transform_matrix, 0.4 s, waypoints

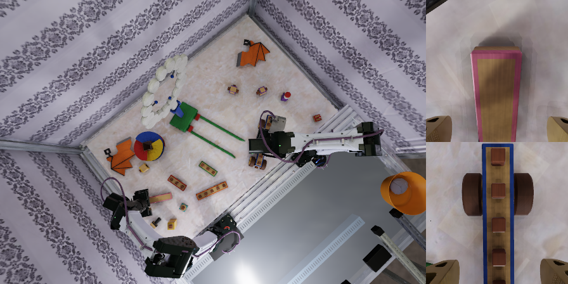R 196 -168 110, 21 -34 -92, -83 -56 2, 55. L 326 463 34, 0 1 -100, 88 -47 0, 66. Camera 259 98 950, 9 -6 -99, -65 -76 -1
right matrix: 0.518 -0.829 0.211 0.196 -0.756 -0.559 -0.340 -0.168 0.400 0.017 -0.917 0.110; gripper: 0.055
left matrix: 0.475 0.880 0.003 0.326 0.880 -0.475 0.014 0.463 0.014 -0.004 -1.000 0.034; gripper: 0.066

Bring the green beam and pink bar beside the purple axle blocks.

right matrix: 0.520 -0.828 0.209 0.196 -0.755 -0.560 -0.340 -0.169 0.399 0.019 -0.917 0.109
left matrix: 0.474 0.881 -0.015 0.321 0.881 -0.474 0.008 0.458 0.000 -0.016 -1.000 0.015; gripper: 0.065
